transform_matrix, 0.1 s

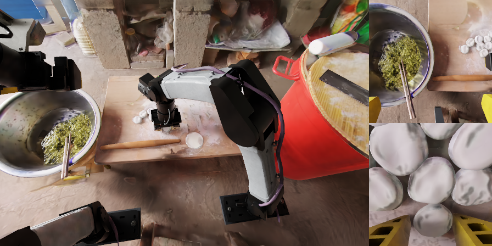R 311 25 12, -1 0 -100, 5 -100 0, 38. L 273 272 314, 44 -1 -90, 1 -100 1, 94. Camera -10 39 601, 49 -13 -86, -13 -99 7
right matrix: 0.999 0.051 -0.009 0.311 0.051 -0.999 0.001 0.025 -0.009 -0.002 -1.000 0.012; gripper: 0.038
left matrix: 0.897 0.005 0.442 0.273 0.011 -1.000 -0.010 0.272 0.442 0.014 -0.897 0.314; gripper: 0.094

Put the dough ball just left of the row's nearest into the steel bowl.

right matrix: 0.999 0.051 -0.009 0.311 0.051 -0.999 0.000 0.025 -0.009 0.000 -1.000 0.012; gripper: 0.025
left matrix: 0.897 0.006 0.442 0.273 0.011 -1.000 -0.010 0.272 0.442 0.014 -0.897 0.314
